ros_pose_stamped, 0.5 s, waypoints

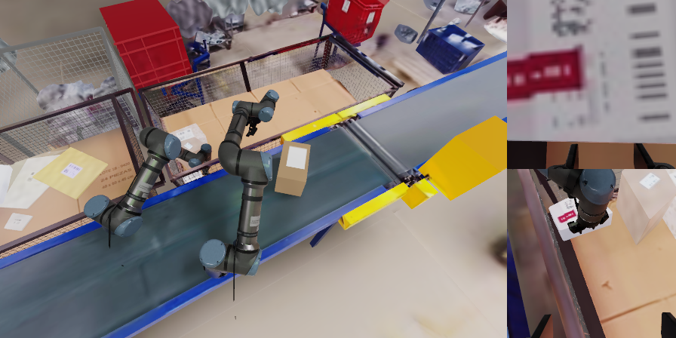R 767 -156 505, -23 44 -87, 89 46 0, 88. L 579 129 67, -20 12 -97, 65 75 -4, 49. Camera -150 -550 1628, 50 19 -85, 35 -94 0
right_pose: {position: {x: 0.7675, y: -0.1556, z: 0.5053}, orientation: {x: -0.503, y: -0.825, z: -0.133, w: 0.220}}
right_gripper: {position: 0.0876}
left_pose: {position: {x: 0.5790, y: 0.1285, z: 0.0667}, orientation: {x: -0.350, y: -0.929, z: -0.020, w: 0.117}}
left_gripper: {position: 0.0493}

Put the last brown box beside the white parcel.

right_pose: {position: {x: 0.7944, y: -0.2142, z: 0.5519}, orientation: {x: -0.559, y: -0.789, z: -0.152, w: 0.206}}
left_pose: {position: {x: 0.6042, y: 0.0728, z: 0.2165}, orientation: {x: -0.186, y: -0.977, z: 0.018, w: 0.107}}
left_gripper: {position: 0.0000}
